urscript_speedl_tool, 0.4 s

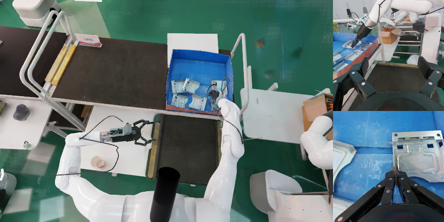R 371 1055 705, 3 66 75, 100 0 -4, 2. L -47 895 324, 98 9 16, 16 7 -99, 95. Camera 1343, 2 89 45, 100 -2 0

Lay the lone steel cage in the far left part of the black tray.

speedl(in_tool([0.125, -0.033, -0.140, 0.05, 0.00, -0.03]), a=5) # right
rq_move(255) # right
speedl(in_tool([0.000, 0.000, 0.000, 0.00, 0.00, 0.00]), a=5) # left
rq_move(0) # left
